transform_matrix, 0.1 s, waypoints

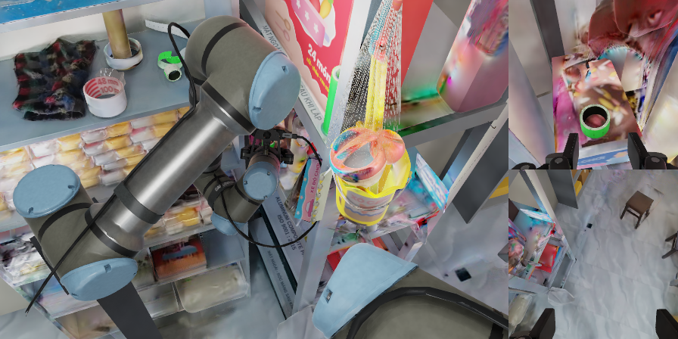R 371 -370 657, 46 0 -89, -1 -100 0, 88. L 541 294 131, 59 53 -61, 66 -75 -1, 47. Camera -20 -288 1197, 37 43 -82, 75 -66 0
right matrix: 0.889 -0.009 0.458 0.371 -0.008 -1.000 -0.004 -0.370 0.458 0.000 -0.889 0.657; gripper: 0.088
left matrix: 0.462 0.660 0.592 0.541 0.399 -0.751 0.526 0.294 0.792 -0.007 -0.611 0.131; gripper: 0.047

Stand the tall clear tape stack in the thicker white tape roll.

left matrix: 0.451 0.608 0.653 0.540 0.340 -0.794 0.504 0.281 0.825 -0.005 -0.565 0.138; gripper: 0.065
